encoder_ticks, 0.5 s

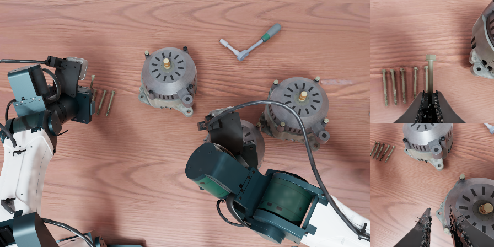R joints 65 70 62 -41 27 40, 212 9 237, 66 32 -68, 30 -94 -16, 18. L joints 16 79 47 -21 24 19, 353 290 145, 66 -21 -72, -22 -97 8, 3. Camera -3 1 921, 35 8 -93, 5 -100 -7
2782,2849,2756,1580,2351,2505,18,2224,2947,2588,1813,2319,2267,3

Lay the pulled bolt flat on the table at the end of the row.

2878,2924,2741,1537,2553,2670,18,2278,3136,2724,1746,2250,2325,0
